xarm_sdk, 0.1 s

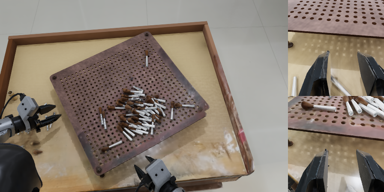R 169 -216 50, 72 61 -33, 65 -76 1, 35. L 336 71 48, 57 -73 -37, -79 -61 0, 35. Camera -49 -223 788, 52 1 -86, 1 -100 0
right.set_servo_cartesian([168.7, -215.8, 49.7, 178.3, -70.6, 42.3])
right.set_gripper_position(378)
left.set_servo_cartesian([336.5, 70.7, 47.9, -179.9, -68.5, -52.2])
left.set_gripper_position(376)

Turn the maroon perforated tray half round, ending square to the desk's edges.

right.set_servo_cartesian([147.9, -182.8, 48.7, 179.2, -70.3, 51.3])
right.set_gripper_position(384)
left.set_servo_cartesian([369.5, 91.2, 50.7, -181.1, -68.8, -39.3])
left.set_gripper_position(383)
